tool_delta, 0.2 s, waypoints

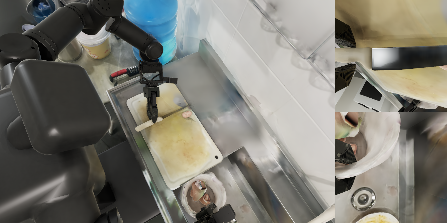R 216 1020 -58, 44 87 22, 47 -1 -88, 9. L -73 914 325, 2 55 -84, 36 -78 -50, 32. Camera 1080, 0 93 38, 100 0 0

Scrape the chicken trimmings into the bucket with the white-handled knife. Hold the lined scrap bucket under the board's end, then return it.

R518499509500501500491 L507516525500497499468
